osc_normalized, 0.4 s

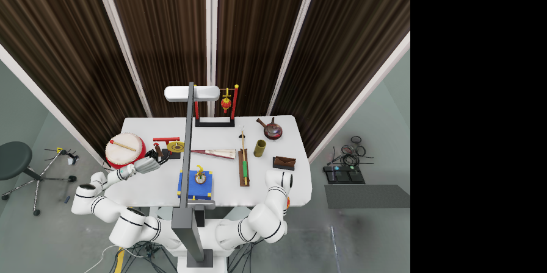R 191 -409 -1, 66 -72 -21, -14 16 -98, 6, tips -7 98 108, -25 107 141, -23 74 84, -38 78 71, -54 82 61. L 378 210 306, 87 -39 -31, -27 -89 37, 90, tips -3 76 137, 9 151 150, 15 79 82, 32 81 74, 49 84 68. Camera -158 -37 1309, 53 2 -85, 1 -100 -2

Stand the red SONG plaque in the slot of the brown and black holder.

[0.001, 0.001, 0.047, -0.006, -0.005, 0.002, 1.00, 0.002, 0.001, -0.006, 0.001, -0.006, -0.003, 0.000, 0.000, 0.000, 0.000, 0.000, 0.000, 0.000, 0.000, 0.000, 0.000, 0.000, 0.000, 0.000, 0.000, 0.000, -0.82, 0.000, 0.000, 0.000, 0.000, 0.000, 0.000, 0.000, 0.000, 0.000, 0.000, 0.000, 0.000, 0.000, 0.000, 0.000]
